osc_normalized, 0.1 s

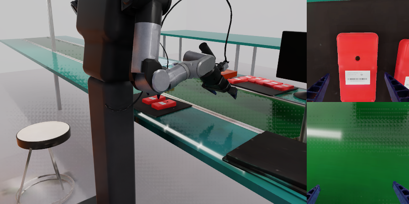R 431 -235 89, 79 9 -61, 13 -99 1, 103. L 257 93 39, 22 0 -97, 2 -100 0, 84. Camera -602 -1015 474, 58 75 -32, 79 -61 0

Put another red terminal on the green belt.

[0.000, 0.000, 0.000, 0.000, 0.000, 0.000, -1.00, 0.007, 0.002, -0.015, 0.000, 0.000, 0.000, -0.64]
